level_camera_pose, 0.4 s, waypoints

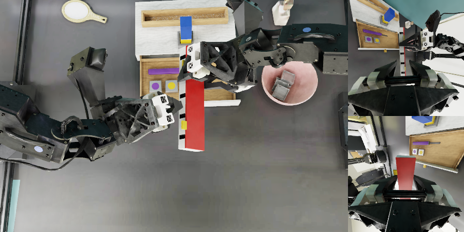R 17 613 223, -69 73 0, 73 69 -2, 48. L -30 571 155, 65 64 41, 71 -71 -1, 41. Camera 804, -3 97 24, 100 4 0
R504653306431573500573569498048 L492643289565564541571429499041

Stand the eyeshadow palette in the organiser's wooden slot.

R504651307430571501571570499036 L492642289565564541570429499042
